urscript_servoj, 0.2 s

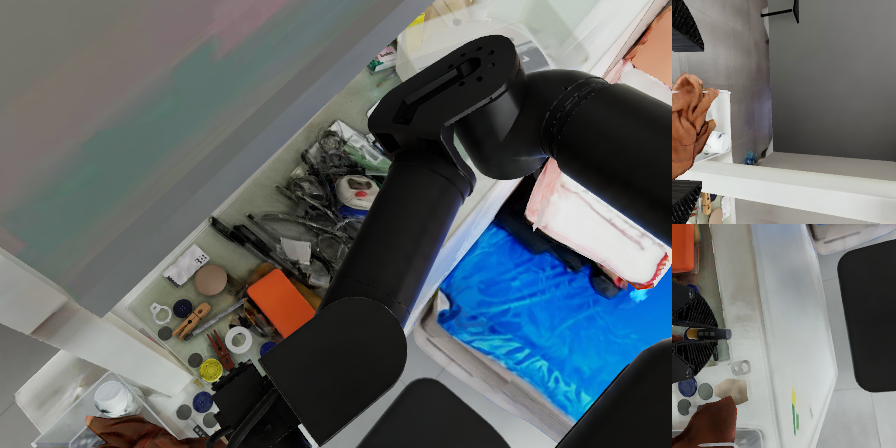R joints -68 -20 101 -120 43 25 90, 297 41 54, 20 -3 -98, 19 98 0, 10. L joints 72 11 7 -149 10 -3 0, 271 232 172, 96 -12 -25, -12 -99 1, 105. Camera 180 36 773, 26 -31 -91, -76 -65 0
servoj([-1.1852, -0.3426, 1.7668, -2.0864, 0.7465, 0.4425, 1.5759]) # right
rq_move(232) # right
servoj([1.2543, 0.1986, 0.1229, -2.6038, 0.1711, -0.0476, -0.0067]) # left
rq_move(0) # left

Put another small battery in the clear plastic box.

servoj([-1.2581, -0.5413, 1.7636, -2.2151, 0.7098, 0.3888, 1.5197]) # right
rq_move(255) # right
